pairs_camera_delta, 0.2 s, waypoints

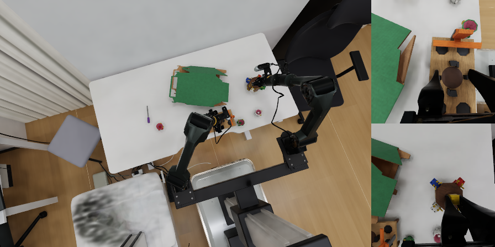R 434 -251 1215, -13 -17 98, 96 -27 8, 19. L 204 -16 1239, 45 -1 89, 36 91 -17, 66. Camera 1255, 0 -21 -98

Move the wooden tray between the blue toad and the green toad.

R: position x=+1 y=+4 z=+2 rotation rx=-1.1 ry=+0.2 rz=-0.2 grip=-18 | L: position x=+0 y=+5 z=+7 rotation rx=-0.5 ry=+0.4 rz=+0.0 grip=-23
